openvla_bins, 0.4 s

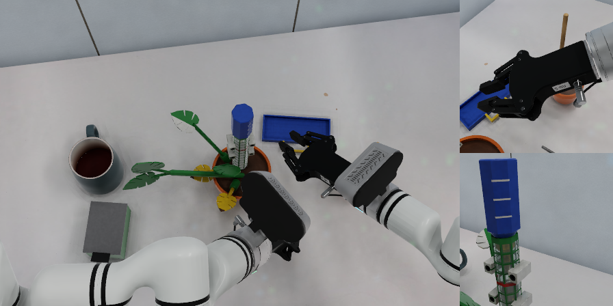R 101 -18 974, -64 -47 61, 72 -65 25, 20. L 87 110 901, 42 -9 90, 65 73 -22, 15. Camera 1030, 0 -35 -94

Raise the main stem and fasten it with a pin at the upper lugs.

112 145 154 136 126 129 86 86 118 129 112 146 126 0
